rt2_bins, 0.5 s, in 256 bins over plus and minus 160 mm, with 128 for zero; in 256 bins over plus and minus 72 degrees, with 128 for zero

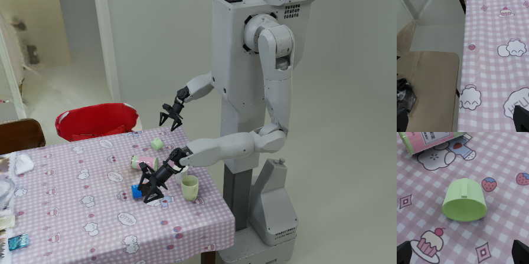R 303 -322 106, 68 39 -62, 49 -87 -2, 84. L 606 295 234, 80 8 -60, -1 -99 -14, 89. Base. Head 0 66. Camera 843 1433 1320, -32 -76 -56, -92 39 0

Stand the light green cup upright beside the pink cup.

0 151 138 111 127 128 126 17 128 128 128 128 128 128 2 128 128 128 128 128
